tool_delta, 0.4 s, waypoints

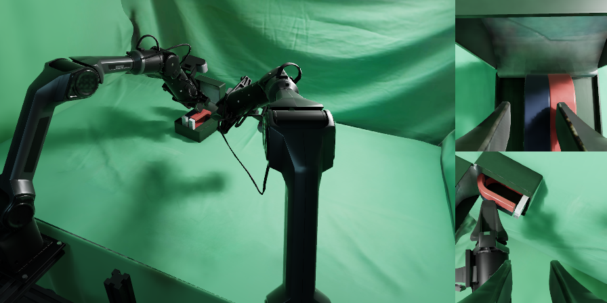R -18 496 837, -57 60 56, -37 42 -83, 27. L -95 576 1004, 30 85 43, 82 1 -58, 34. Camera 655, 0 60 80, 100 -1 0

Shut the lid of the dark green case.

R500500499500501500501 L498506464499498502501
